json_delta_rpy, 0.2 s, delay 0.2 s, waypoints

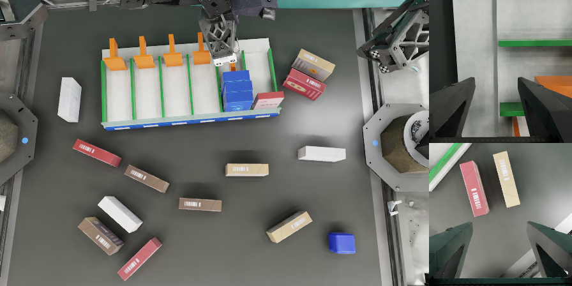R 154 -295 215, 29 33 -90, 75 -67 0, 44. L 225 -55 63, 3 -32 -95, -99 -11 0, 32. Camera -137 -3 677, 21 -3 -98, 1 -100 4

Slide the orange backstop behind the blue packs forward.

{"right": {"position": {"x": -0.7, "y": -0.1, "z": -0.7}, "rotation": {"roll": -0.1, "pitch": 0.0, "yaw": 0.0}, "grip": 0.76}, "left": {"position": {"x": -4.2, "y": 0.0, "z": 7.2}, "rotation": {"roll": -0.5, "pitch": -0.1, "yaw": -0.2}, "grip": 0.59}}
